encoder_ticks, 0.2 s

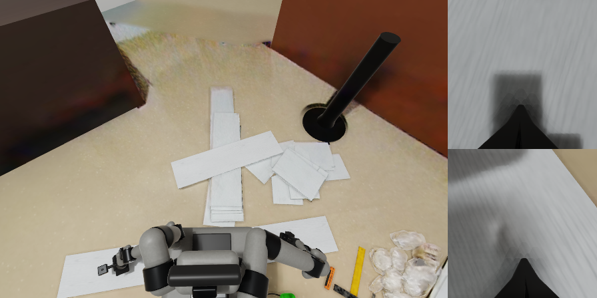R joints 13 71 -38 -55 17 -61 -35, 137 -393 20, 25 67 -70, 94 -35 0, 0. L joints -11 -14 115 -83 -7 32 3, 8 537 20, -22 55 -81, 93 38 1, 0. Camera 34 -36 1331, 49 -3 -87, -2 -100 2
2196,2858,1618,1426,2237,1357,1646,0,1926,1891,3353,1101,1973,2417,2079,0

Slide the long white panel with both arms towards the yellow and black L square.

2204,2855,1627,1443,2259,1359,1635,0,1914,1866,3369,1088,1973,2439,2085,0
